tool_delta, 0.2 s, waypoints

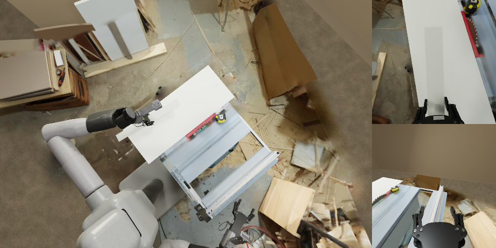R 307 988 -286, 57 25 78, 81 0 -59, 70. L -214 1101 186, 25 96 15, 49 1 -87, 46. Camera 1201, 0 99 14, 100 0 0

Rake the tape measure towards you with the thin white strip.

L535486467500521496454
